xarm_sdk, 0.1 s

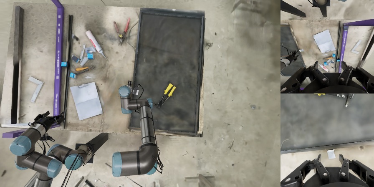R 580 -85 77, 17 -2 -99, -97 18 -17, 70. L 368 337 423, 47 0 -88, 1 100 1, 88. Camera 432 -188 1393, 8 0 -100, 5 -100 0
right.set_servo_cartesian([579.8, -85.1, 77.1, -170.3, 0.3, -100.5])
right.set_gripper_position(682)
left.set_servo_cartesian([368.2, 336.6, 422.7, 179.6, 27.8, 179.0])
left.set_gripper_position(850)

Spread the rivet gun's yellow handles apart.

right.set_servo_cartesian([583.1, -108.9, 76.2, -171.2, 1.1, -107.7])
right.set_gripper_position(676)
